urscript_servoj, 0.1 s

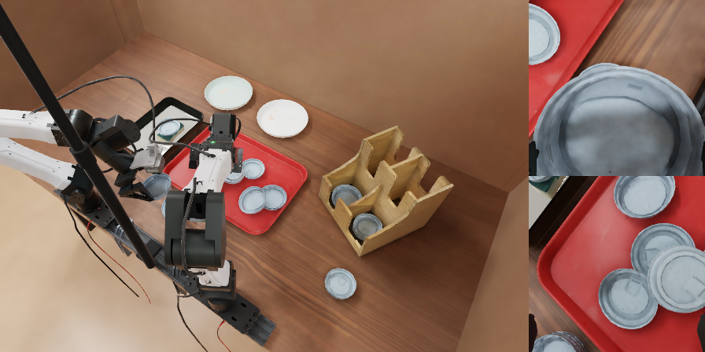R joints 32 80 53 -28 -18 3, 275 -18 157, 31 55 -78, 62 -74 -28, 95. L joints -54 48 39 -49 7 2, 115 61 154, 22 -49 -85, -85 -52 9, 88. Camera -165 -501 965, 48 33 -81, 57 -82 0
servoj([0.5608, 1.3995, 0.9296, -0.4874, -0.3061, 0.0476]) # right
rq_move(0) # right
servoj([-0.9369, 0.8437, 0.6743, -0.8570, 0.1181, 0.0328]) # left
rq_move(20) # left

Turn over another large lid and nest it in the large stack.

servoj([0.7548, 1.5638, 1.0933, -0.7068, 0.0703, 0.0543]) # right
servoj([-0.9836, 0.8429, 0.6076, -0.8369, 0.0226, 0.0361]) # left
rq_move(30) # left
